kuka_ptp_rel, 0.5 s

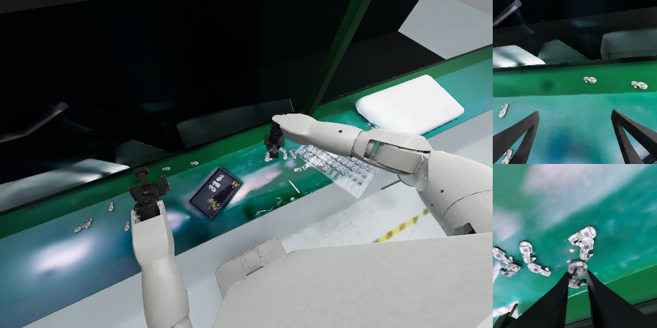R joints -39 -45 65 70 47 32 60, 583 -328 68, 1 -1 -100, 51 86 0, 23. L joints -6 8 -1 -99 0 40 -1, 600 273 170, 80 7 -60, -1 -99 -14, 89. Torso joints -157. Base. Head -25 62. Camera 183 33 875, 41 -21 -89, -43 -90 2

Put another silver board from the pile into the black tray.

R: PTP_REL {A1 2.61, A2 8.23, A3 -1.79, A4 6.29, A5 -3.99, A6 -24.25, A7 10.87}
R: GRIP(17.6)
SET_base({forward 0.0, left 0.0, turn_left -0.05})
